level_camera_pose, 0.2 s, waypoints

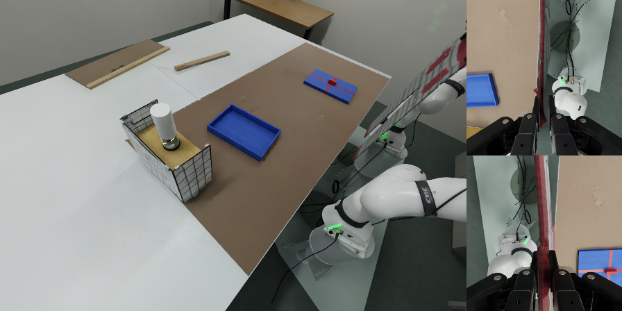R 841 189 713, 0 100 0, -77 0 64, 12. L 694 183 524, -5 100 5, 77 7 -63, 12. Camera 717, 9 81 58, 99 -11 0
R710547428500600500423500564012 L674546381495600505577507437012

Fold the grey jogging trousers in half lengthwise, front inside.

R708550430500600500423499564000 L671549383494600505577508437000
